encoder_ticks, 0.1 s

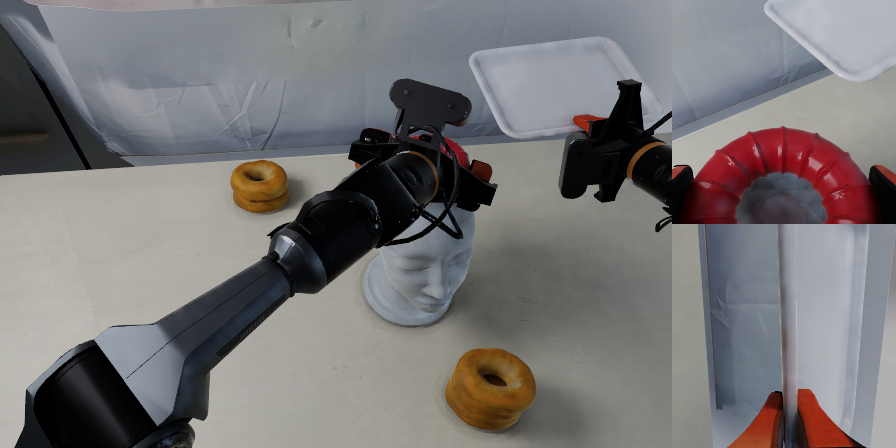R joints -10 102 -66 -75 -23 -25, 509 -365 234, 92 9 -37, 37 4 93, 8. L joints -46 116 -108 27 28 -34, 415 -120 284, 75 -43 -51, -50 -87 0, 93. Camera -17 33 727, 61 -5 -79, -8 -100 0
1932,3209,1293,1195,1783,1763,8,1519,3363,821,2357,2366,1657,93

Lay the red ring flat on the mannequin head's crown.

1932,3209,1293,1195,1783,1763,0,1520,3367,833,2360,2352,1651,52
